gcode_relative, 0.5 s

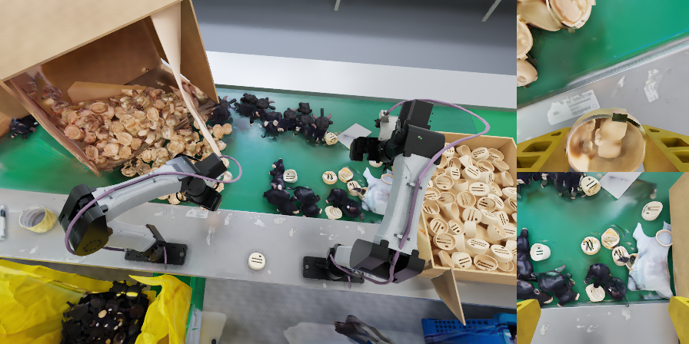R 276 -350 308, 47 -2 -88, -2 -100 1, 94. L 165 144 98, 8 -7 -99, -32 -95 4, 47. Camera -164 -44 939, 48 3 -88, 9 -100 2

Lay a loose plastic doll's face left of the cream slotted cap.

T2 G91 G1 X-106.4 Y-67.1 Z-13.0 A0.2 B-0.2 C-4.9 S2.7
